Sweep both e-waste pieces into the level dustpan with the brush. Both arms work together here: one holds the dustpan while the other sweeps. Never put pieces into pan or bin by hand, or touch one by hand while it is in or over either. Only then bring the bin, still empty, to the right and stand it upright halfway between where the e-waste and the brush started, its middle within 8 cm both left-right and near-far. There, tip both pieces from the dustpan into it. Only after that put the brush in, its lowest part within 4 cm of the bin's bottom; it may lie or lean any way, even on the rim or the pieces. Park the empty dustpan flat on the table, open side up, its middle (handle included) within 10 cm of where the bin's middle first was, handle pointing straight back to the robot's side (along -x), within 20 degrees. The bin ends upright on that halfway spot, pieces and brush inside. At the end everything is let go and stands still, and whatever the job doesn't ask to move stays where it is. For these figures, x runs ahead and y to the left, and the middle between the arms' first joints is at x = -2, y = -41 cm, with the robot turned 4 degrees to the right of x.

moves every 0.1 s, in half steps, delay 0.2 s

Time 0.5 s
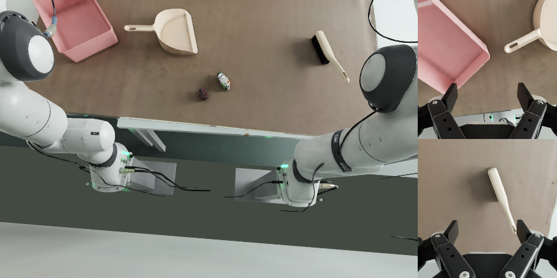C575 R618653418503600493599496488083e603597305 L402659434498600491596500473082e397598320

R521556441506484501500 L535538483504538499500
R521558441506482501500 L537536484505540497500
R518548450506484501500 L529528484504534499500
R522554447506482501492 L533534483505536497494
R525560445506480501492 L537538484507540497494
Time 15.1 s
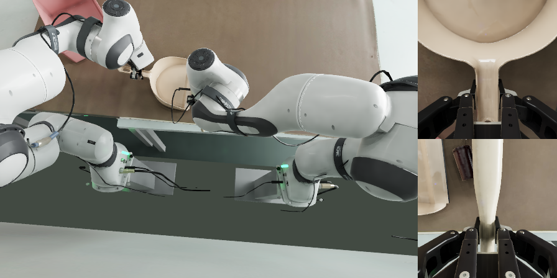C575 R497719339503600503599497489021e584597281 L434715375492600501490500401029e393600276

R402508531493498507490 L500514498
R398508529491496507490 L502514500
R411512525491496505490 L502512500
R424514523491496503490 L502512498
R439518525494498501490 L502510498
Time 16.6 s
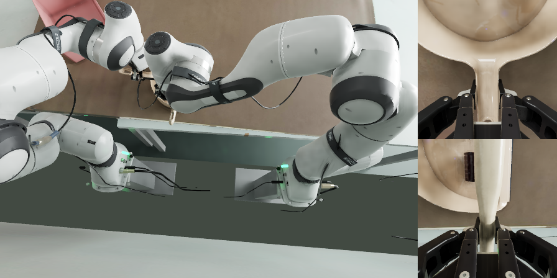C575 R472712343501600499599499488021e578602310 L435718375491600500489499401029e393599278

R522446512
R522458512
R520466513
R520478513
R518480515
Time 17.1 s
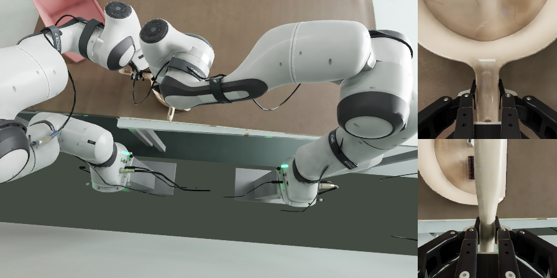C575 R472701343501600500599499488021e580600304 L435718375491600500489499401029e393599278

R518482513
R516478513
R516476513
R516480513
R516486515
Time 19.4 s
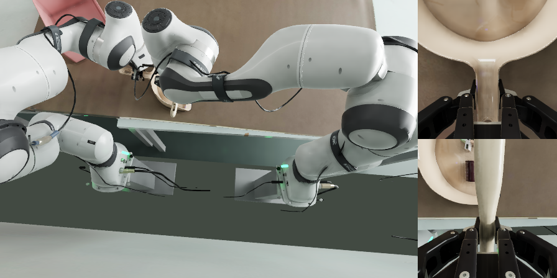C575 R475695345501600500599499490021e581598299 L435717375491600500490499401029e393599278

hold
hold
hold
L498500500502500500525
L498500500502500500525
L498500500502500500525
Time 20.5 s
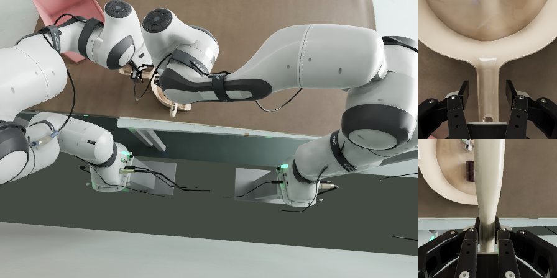C575 R475695345501600500599499490021e581598299 L435717375491600501490500401054e393599277

L498506498
L498506498
L498504498
hold
R514500500 L500478502
R532498501 L500454502
R553496500500498502490 L493426507500494498500
R574492505 L484404510500490498500
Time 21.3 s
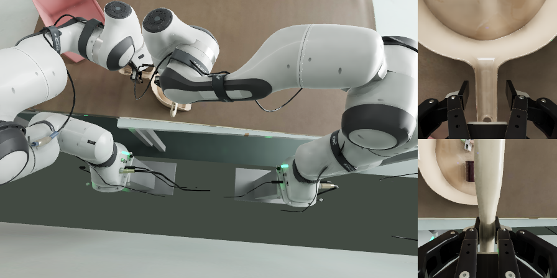C575 R475696345501600499599499490021e581598298 L434717375491600501490500401054e393600277

R584486507508498499490 L480396513500488498500
R600482508512498498490 L464408521500478498500
R611482505513498496490 L449422527500468498500
R603484504513498496490 L449442527500468498500
R607484501511498496490 L445460530498464498500
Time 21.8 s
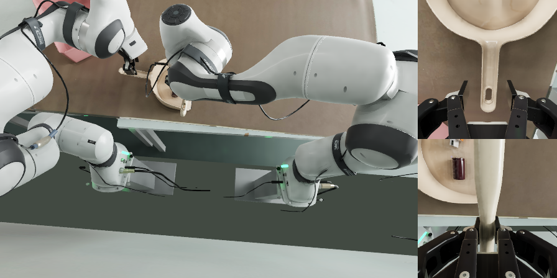C575 R486696345499600495600501492021e584597286 L429701378493600500500500400054e391602271

R608486495509498497490 L444470532498462498500
R597486489507498497490 L451478527498466498500
R601486487507498497490 L449482530498464498500
R605486486505496497490 L446486532496462497500
R596488485 L451490531496464497500
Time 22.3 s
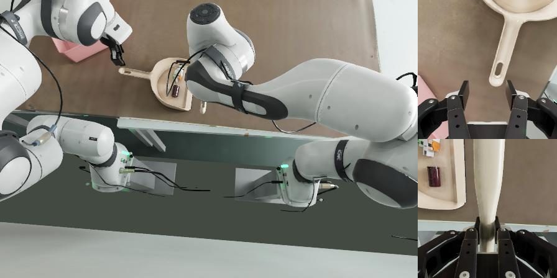C575 R502695348500600498600500494021e588597271 L419697383495600500522501402054e393602269

R600488483 L448492534496464497500
R602488482502496498490 L445494538494462497500
R592488480 L453494539494466497500
R596488481 L451496543494464497500
R600488479504496501490 L446498546494460497500
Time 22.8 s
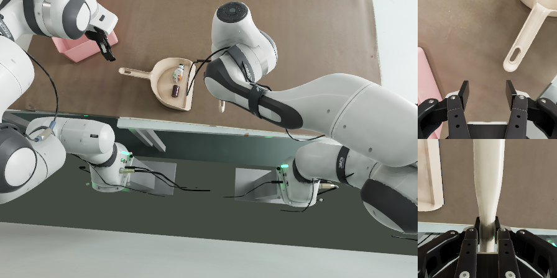C575 R517694348500600499600500496021e592598261 L409695386498600500541501409054e394602270

R591490478 L452498545494464497500
R595490476 L448498549494464497500
R599488477502496500490 L446498550496462497500
R589490477 L450498547496466497500
R592490478 L446498550496464497500
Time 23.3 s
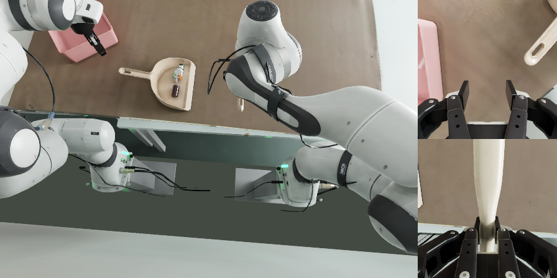C575 R532694349500600499600500498021e597601252 L399695391501600499561498420054e396600275

R596490479502496498490 L443498552496460497500
R590490480505496497490 L450500549496464497500
R598490483505496495490 L446500550497464495500
R607490486505496493490 L443500552497462495500
R599490487505496493490 L450500551497466495500
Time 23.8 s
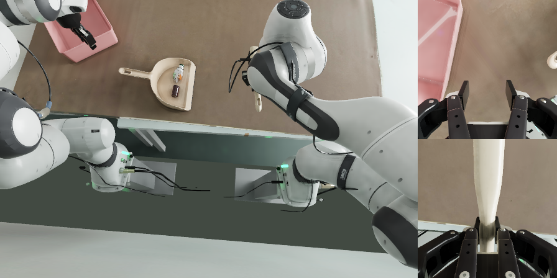C575 R546693348497600498600503499021e601605244 L388694397503600499577497436054e397598281

R605490488505496493490 L447500553497464495500
R611490489505496493490 L445502554497460493500
R603490488505496493490 L452502551497464493500
R607490488505496493490 L449502553497462493500
R609490487505496491490 L447502556497460491500
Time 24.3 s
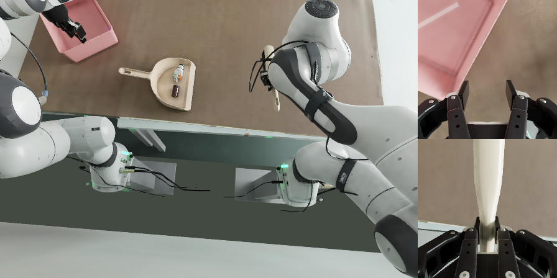C575 R562692348497600498600503502021e604608238 L377694402504600499589496455054e397597288

R601490487505498491490 L455502554499464492500
R603490486503498492490 L453502555499462492500
R608490484503496492490 L451502557500460490500
R599490485503496492490 L457502554500464490500
R601490485503498492490 L453502557500462490500
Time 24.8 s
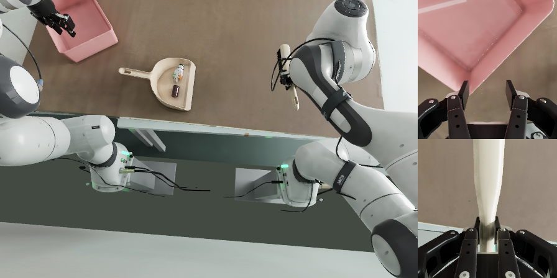C575 R577691349497600499600503504021e605612234 L366693407506600500597495476054e395596295

R604490484503498492490 L448504559500460490500
R596490483503498492490 L455504556500464490500
R600490483503496492490 L451504557500462490500
R604488482503496492490 L448504561500460490500
R592488482503496492490 L453504557500464490500
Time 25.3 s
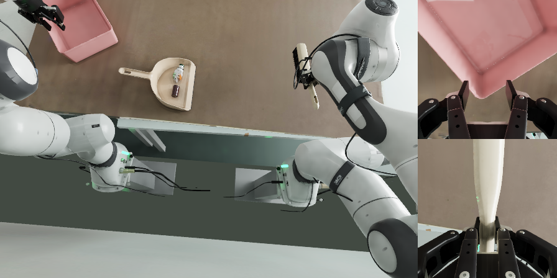C575 R593691350497600499600503506021e604614231 L355693413508600502600492498054e393596302

R596488481501498492490 L448504559500462490500
R600488481501498492490 L446506558500460490500
R590486482501498492490 L453506555500464490500
R594484484501496494490 L449508557500462490500
R597482487501496492490 L448510559500460488500
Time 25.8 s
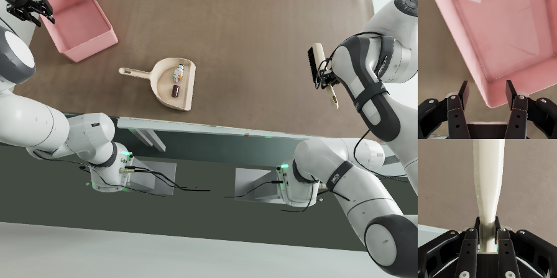C575 R611691349497600499600503508021e602614231 L343692419509599505597490523054e390597311

R589482490501498492490 L453510555500464490500
R580482492501498492490 L459524554500468490500
R570484495499498492490 L468536552500472490500
R561486497499498492490 L476542549500476490500
R555488498497498491490 L479542545501478492500
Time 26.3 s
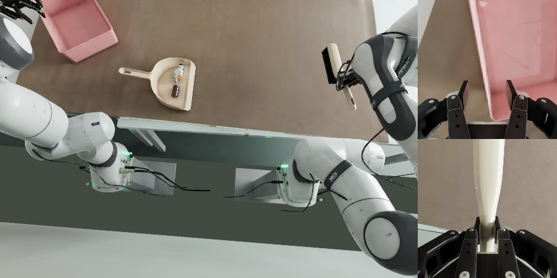C575 R622690348497600501599503510021e601614230 L335693424510599506591488541054e387598317

R547490499497500491490 L486532540501484492500
R542490501497500491490 L492528535501488494500
R538490500497500491490 L499524532501492494500
R536490500497500491490 L501526531503494494500
R537490498497500491490 L504528529503494494500
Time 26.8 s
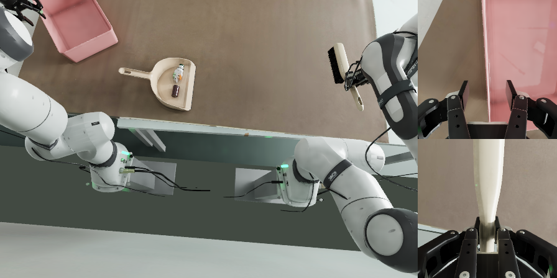C575 R628689348497600502599503510021e601614231 L331699426511599507586487549054e384600323

R537490498497500491490 L504530529503494494500
R537490498497500491490 L506530527501494494500
R535490499495500491490 L508526524501496494500
R531490499495500491490 L508520524503496492500
R529490498495500491490 L508516524503496494500
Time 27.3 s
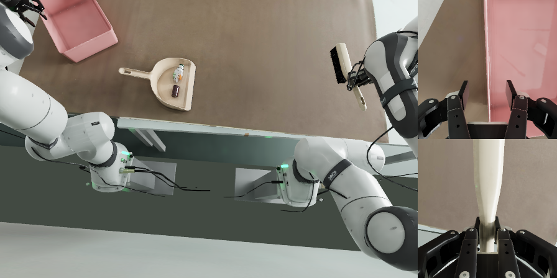C575 R630689348497600502599503510021e601614231 L331702428511599507586487550054e384600324

R527492498497500491490 L509514522503496494500
R525492498497500491490 L509514522503496494500
R525490496497500491490 L509514522503496494500
R521492497497500493490 L507512519
R512494498 L504510515
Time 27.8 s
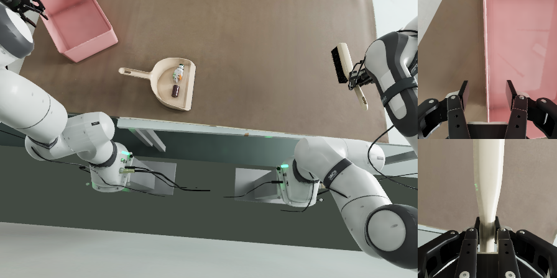C575 R632689348499600501599501511021e601613232 L331703429512599508585486551054e384601325

R507496497 L500504510
L497498506
R499500496 L497494504
R497500495 L498494500
R497498495 L498496498
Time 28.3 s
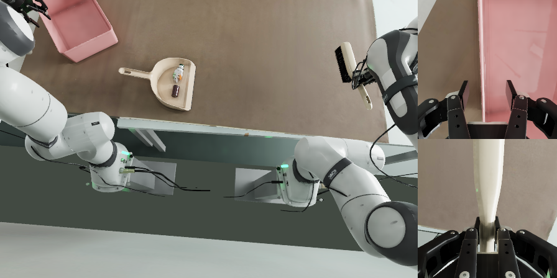C575 R634688349500600501599499510021e600612233 L332704431513599509584484551054e383601327

R498498498 L501498496
L501500496
L501500496
L503500496
hold
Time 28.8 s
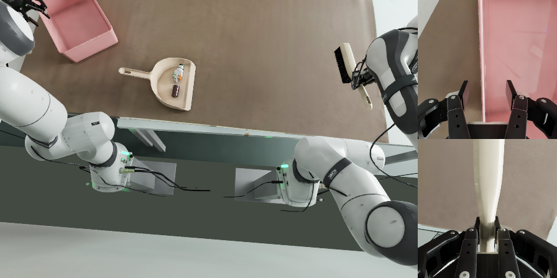C575 R634688348501600500599499511021e600612233 L331704431513599509584484552054e383601327

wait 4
L502520500
L506542501
L508558501
L508570501
L506562501
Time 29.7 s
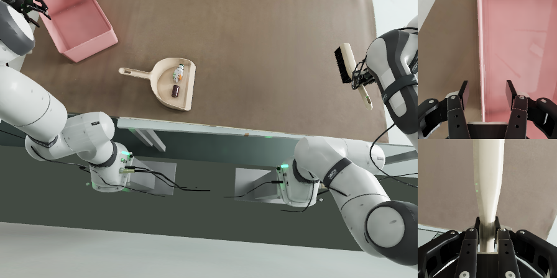C575 R634688348501600500599499511021e600612233 L332706431514599508584484552054e383602328

L504550501
L502532498
L502518498
L502510498
L502508498
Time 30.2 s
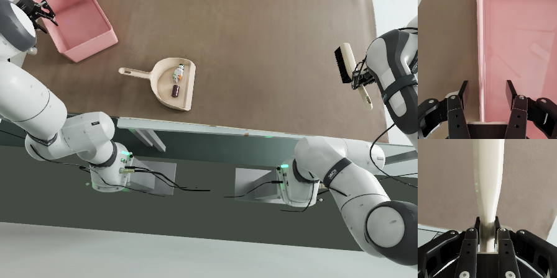C575 R634688348501600500599499511021e600612233 L333715431514599507583485553054e382603331

L500508498
L503506496
L503504494502502500460
L503500496500502500460
L503496496500500500460
